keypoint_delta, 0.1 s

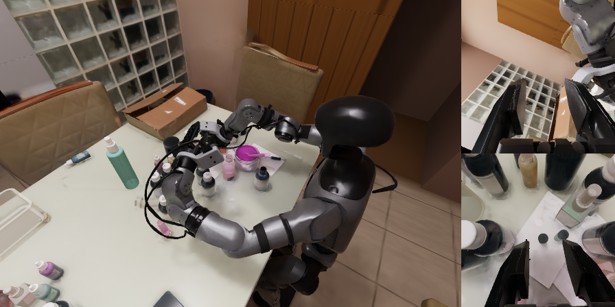R -79 566 564, -60 80 2, 3 0 100, 36. L -79 387 463, 26 -20 94, 39 91 9, 42. Camera 654, 0 72 70, 100 0 0

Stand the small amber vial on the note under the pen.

R500502500500499505499499496 L500500500502504501498496500
